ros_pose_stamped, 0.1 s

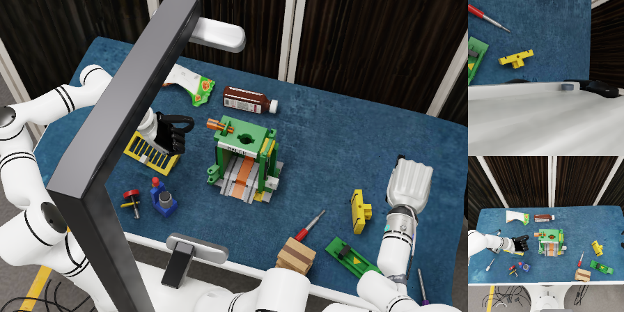R 426 -387 281, 45 30 -84, 88 0 47, 39, tips -14 73 141, -26 128 140, -27 81 80, -45 84 77, -63 89 72. L 465 112 210, 62 -78 -4, 4 8 -100, 0, tips 11 91 133, 23 109 131, 30 85 81, 49 88 78, 67 93 74. Camera -295 -242 1502, 47 16 -87, 31 -95 0
right_pose: {position: {x: 0.4258, y: -0.3868, z: 0.2807}, orientation: {x: 0.650, y: 0.705, z: 0.274, w: 0.065}}
right_gripper: {position: 0.0392}
right_thumb: {thumb_x: -0.0142, thumb_y: 0.0733, thumb_z: 0.1407}
right_index: {index_x: -0.0263, index_y: 0.1284, index_z: 0.1404}
right_middle: {middle_x: -0.0272, middle_y: 0.0806, middle_z: 0.0803}
right_ring: {ring_x: -0.0452, ring_y: 0.0841, ring_z: 0.0769}
right_little: {little_x: -0.0632, little_y: 0.0886, little_z: 0.0718}
left_pose: {position: {x: 0.4652, y: 0.1123, z: 0.2100}, orientation: {x: -0.211, y: 0.688, z: -0.646, w: 0.255}}
left_gripper: {position: 0.0000}
left_thumb: {thumb_x: 0.0106, thumb_y: 0.0908, thumb_z: 0.1328}
left_index: {index_x: 0.0233, index_y: 0.1093, index_z: 0.1308}
left_middle: {middle_x: 0.0304, middle_y: 0.0853, middle_z: 0.0811}
left_ring: {ring_x: 0.0488, ring_y: 0.0884, ring_z: 0.0785}
left_little: {little_x: 0.0665, little_y: 0.0932, little_z: 0.0740}

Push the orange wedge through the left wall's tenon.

right_pose: {position: {x: 0.4258, y: -0.3867, z: 0.2808}, orientation: {x: 0.650, y: 0.706, z: 0.274, w: 0.065}}
right_gripper: {position: 0.0451}
right_thumb: {thumb_x: -0.0142, thumb_y: 0.0737, thumb_z: 0.1406}
right_index: {index_x: -0.0262, index_y: 0.1281, index_z: 0.1403}
right_little: {little_x: -0.0632, little_y: 0.0886, little_z: 0.0717}
left_pose: {position: {x: 0.4742, y: 0.1151, z: 0.2076}, orientation: {x: -0.199, y: 0.697, z: -0.649, w: 0.231}}
left_index: {index_x: 0.0233, index_y: 0.1092, index_z: 0.1308}
left_ring: {ring_x: 0.0488, ring_y: 0.0884, ring_z: 0.0784}
